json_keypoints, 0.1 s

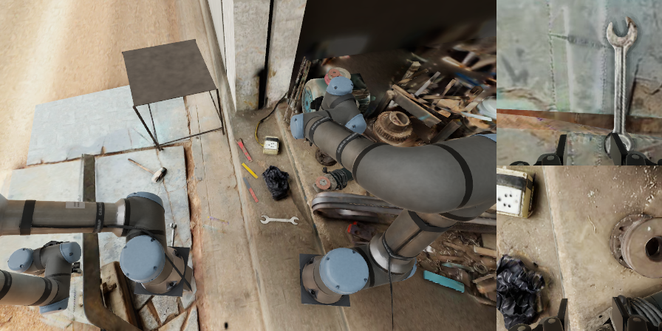R 518 -277 190, 0 0 -100, 12 -99 0, 45. L -1 743 -148, 0 0 -100, 31 -95 0, 44. Camera -121 -10 1073, 50 1 -87, 5 -100 2
{"right": {"points": [518.8, -277.3, 310.1, 514.5, -245.0, 190.2, 522.3, -309.0, 190.0]}, "left": {"points": [-0.8, 742.7, -27.9, 9.2, 712.5, -147.9, -10.9, 772.9, -147.9]}}

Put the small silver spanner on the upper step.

{"right": {"points": [518.9, -277.2, 310.0, 514.6, -245.0, 190.1, 522.3, -308.8, 189.9]}, "left": {"points": [4.0, 738.9, -41.5, 14.1, 708.3, -161.4, -6.2, 769.3, -161.5]}}
